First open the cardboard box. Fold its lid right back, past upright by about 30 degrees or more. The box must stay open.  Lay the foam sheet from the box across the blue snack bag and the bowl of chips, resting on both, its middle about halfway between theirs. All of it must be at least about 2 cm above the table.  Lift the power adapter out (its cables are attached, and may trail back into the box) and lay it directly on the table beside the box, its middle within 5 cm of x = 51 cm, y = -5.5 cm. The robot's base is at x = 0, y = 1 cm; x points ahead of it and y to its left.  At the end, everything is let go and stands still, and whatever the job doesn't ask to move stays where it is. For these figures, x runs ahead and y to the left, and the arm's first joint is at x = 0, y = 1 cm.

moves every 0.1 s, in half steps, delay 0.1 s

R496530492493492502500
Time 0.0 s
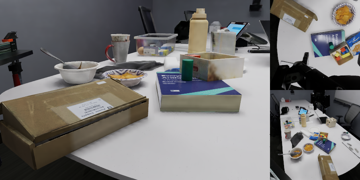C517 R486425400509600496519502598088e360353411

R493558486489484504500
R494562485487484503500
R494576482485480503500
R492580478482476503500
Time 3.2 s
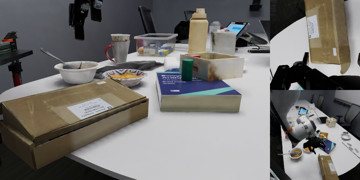C517 R474510380512585448442548565088e401359407

R515540489494490498500
R515532491496492499500
R515524491496494499500
R514520493497494497500
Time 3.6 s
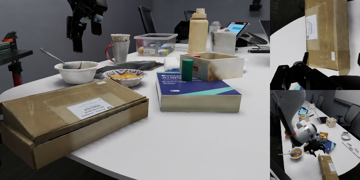C517 R474516379513583446438549561088e407363406

R514518493495494496500
R512518492495494496500
R512516492495496496500
R512510492
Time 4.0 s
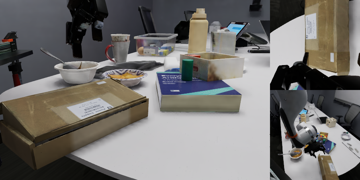C517 R474519378515582445436550558088e410364406

R514506493
R512500495
R512498495
R512496495
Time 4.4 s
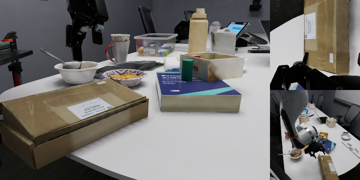C517 R474520378515582445435550557088e411365406

R512496495
R509498495
R505500497
hold
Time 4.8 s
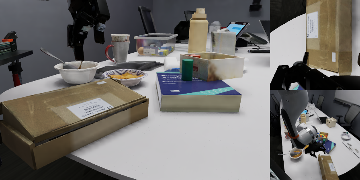C517 R476520378516582445436551557088e411365406

hold
hold
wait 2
R511522509502498501500
R523544519
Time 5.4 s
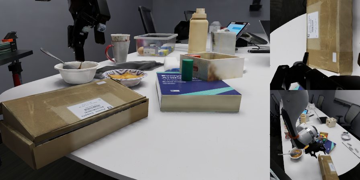C517 R476520377517581444436552557088e412366406

R535568529506498499500
R542584537506498499500
R537576533506498499500
R539580535507498501500
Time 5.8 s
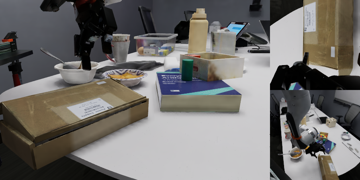C517 R480527380518582445436552556088e419371407

R542582537508496499500
R536566532507498498500
R536560522508498499500
R539554512508498499500
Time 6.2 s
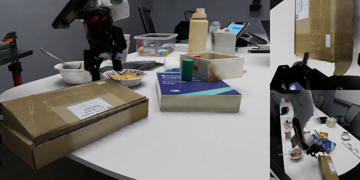C517 R485537384519582446435552556088e427379408

R544544497508498499500
R544538487507500501500
R531508487507500501500
R518480491507500501500
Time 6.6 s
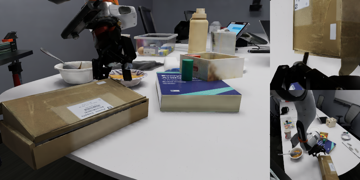C517 R490542383520582446436552556088e432384407

R508456499507498504500
R503438503507498504500
R505426497509498505500
R505420491511500506500
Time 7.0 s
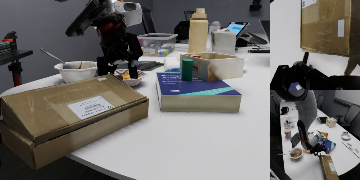C517 R494539381520582446436553556088e431383406

R507420482511500509500
R511420478511500509500
R520422470512498510500
R528424466514498511500
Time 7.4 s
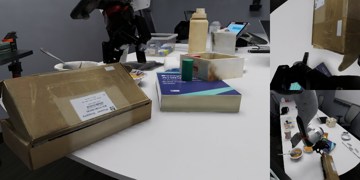C517 R498529378518583447435550557088e426378404

R540428461515498513500
R551430454515498513500
R560444449515496513500
R566456445515496513500
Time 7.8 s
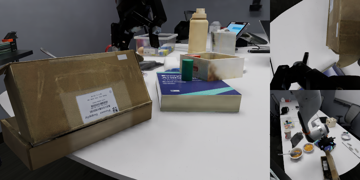C517 R505520371513586452433544560088e423375400

R560470449514496511500
R565490450513498513500
R568508450514498514500
R565518455514498514500
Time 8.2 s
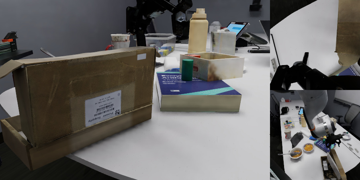C517 R514514361509589455431538561088e423376395

R567530457517498514500
R562536460518498515500
R556538466518498512500
R547534474517498511500
